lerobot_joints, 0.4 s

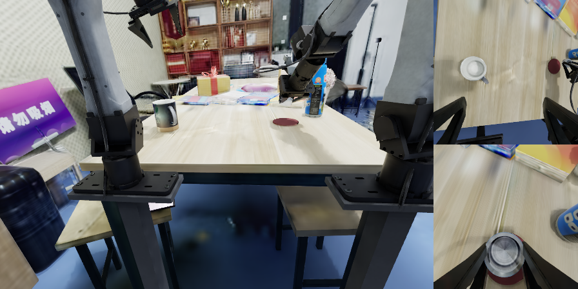R joints 15 95 50 -1 0 5, 415 -136 81, 68 19 -71, 21 -98 -6, 40. L joints 7 85 102 -82 16 -5, 315 240 296, 43 -22 -88, 7 -96 28, 94. Camera -314 14 231, 91 13 -40, 12 -99 -6
{"right_j1.pos": 14.9, "right_j2.pos": 94.7, "right_j3.pos": 50.3, "right_j4.pos": -0.7, "right_j5.pos": -0.2, "right_j6.pos": 4.5, "right_grip.pos": 41, "left_j1.pos": 6.8, "left_j2.pos": 84.8, "left_j3.pos": 102.0, "left_j4.pos": -82.5, "left_j5.pos": 15.8, "left_j6.pos": -4.5, "left_grip.pos": 96}

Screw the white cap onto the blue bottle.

{"right_j1.pos": 14.8, "right_j2.pos": 89.1, "right_j3.pos": 45.5, "right_j4.pos": 8.2, "right_j5.pos": -3.7, "right_j6.pos": 18.5, "right_grip.pos": 0, "left_j1.pos": 1.7, "left_j2.pos": 90.7, "left_j3.pos": 107.2, "left_j4.pos": -80.8, "left_j5.pos": 27.8, "left_j6.pos": -20.2, "left_grip.pos": 90}
